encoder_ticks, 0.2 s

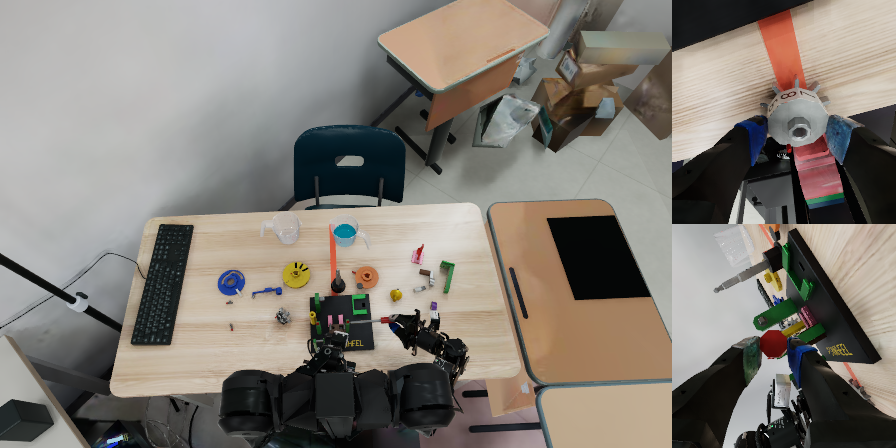R joints -2 8 35 60 81 4 -82, 250 -161 89, 58 74 -35, -50 -2 -87, 18. L joints 4 -6 48 89 -11 31 77, 117 2 23, -3 -8 -100, -27 -96 8, 43. Camera -87 -10 1242, 50 0 -87, -3 -100 -2
2029,2142,2448,2726,2969,2095,1120,18,2091,1976,2589,3065,1924,2397,2927,43

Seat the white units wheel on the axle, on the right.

2029,2142,2448,2726,2969,2095,1120,4,2088,1980,2589,3062,1925,2397,2928,28
